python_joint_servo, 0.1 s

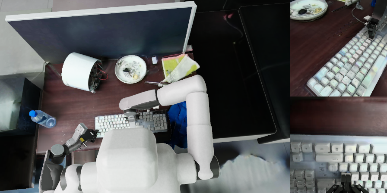R joints 92 7 -121 -98 -1 -1 59, 289 33 36, 0 0 -100, -2 100 0, 0. L joints 54 34 -22 -118 -10 8 -48, 246 250 33, 50 -58 -65, -76 -65 0, 0. Camera 5 -33 1188, 35 -2 -94, -9 -100 -2
right.servo_j([1.602, 0.122, -2.118, -1.703, -0.020, -0.021, 1.023])
right.gripper.move(0.000)
left.servo_j([0.945, 0.596, -0.387, -2.062, -0.173, 0.140, -0.839])
left.gripper.move(0.000)

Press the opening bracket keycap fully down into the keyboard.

right.servo_j([1.593, 0.119, -2.125, -1.695, -0.026, -0.019, 1.017])
left.servo_j([0.946, 0.595, -0.384, -2.059, -0.170, 0.143, -0.837])
